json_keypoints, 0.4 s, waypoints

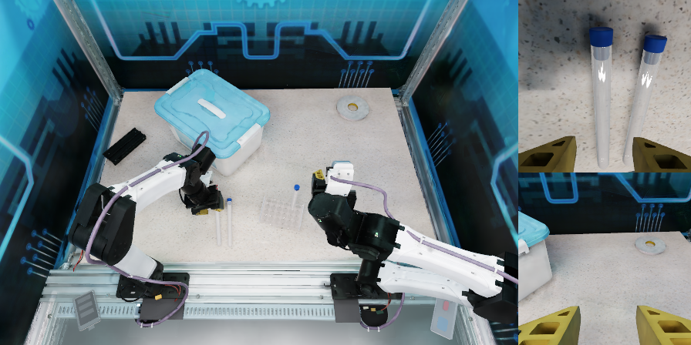R 223 -173 268, 97 -2 -26, -1 -100 2, 34. L 215 147 59, -8 -26 -96, 12 -96 25, 34. Camera -169 0 953, 50 0 -87, 0 -100 0
{"right": {"points": [106.8, -170.6, 299.1, 223.0, -145.9, 267.6, 222.4, -199.4, 268.7]}, "left": {"points": [224.2, 178.4, 174.1, 217.8, 120.9, 65.5, 211.3, 172.8, 51.9]}}

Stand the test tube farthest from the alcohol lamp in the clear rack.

{"right": {"points": [106.8, -170.0, 299.8, 223.0, -143.6, 269.2, 222.8, -197.6, 269.6]}, "left": {"points": [219.4, 168.8, 134.0, 212.9, 113.0, 24.6, 206.1, 164.8, 11.8]}}
